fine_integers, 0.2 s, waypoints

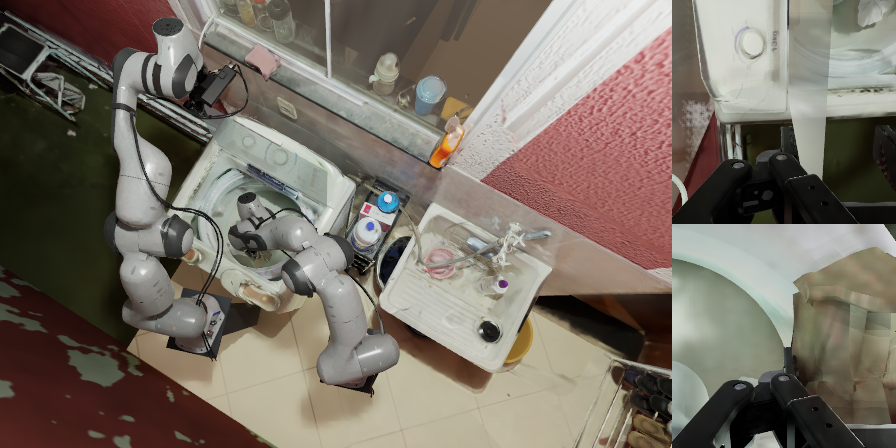R 286 162 248, -47 -7 -88, -83 39 40, 52. L 661 318 767, -8 3 -100, -95 31 8, 51. Camera 162 -201 1899, 19 4 -98, 21 -98 0
28591,16206,24843,14966,-22253,-2830,5164,66110,31786,76749,18200,-24997,-1028,5055

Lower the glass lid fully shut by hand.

28226,16525,21441,15216,-22797,-2661,1476,66039,31666,75300,18143,-25033,-948,4975
